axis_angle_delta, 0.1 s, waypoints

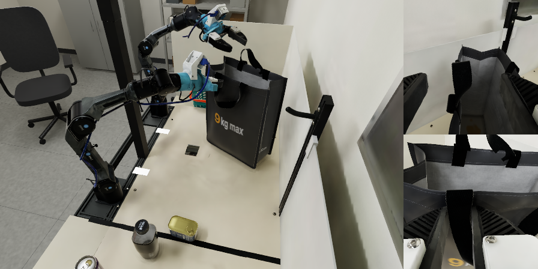R 345 39 381, 57 75 -33, 82 -57 11, 24. L 396 164 473, 81 -54 -24, -55 -83 2, 77. Camera 464 -750 825, -16 73 -67, 98 22 0

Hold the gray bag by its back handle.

right position: -0.2 0.1 -0.4; rotation: -0.55 0.78 -0.31 0.3; gripper: 0.0
left position: 3.1 -1.8 -1.0; rotation: -0.85 0.53 -0.01 1.8; gripper: 3.7
